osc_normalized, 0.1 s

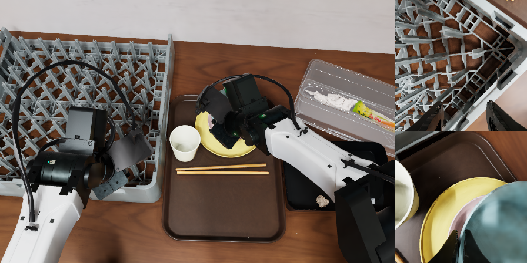R 421 24 108, 43 39 -81, 81 -56 17, 5. L 265 238 176, 41 -1 -91, -74 -59 -32, 34. Camera 15 54 846, 46 2 -89, 7 -100 1

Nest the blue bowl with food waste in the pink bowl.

[-0.001, -0.002, -0.026, 0.004, -0.003, -0.002, 1.00, 0.000, 0.000, 0.000, 0.000, 0.000, 0.000, 0.25]
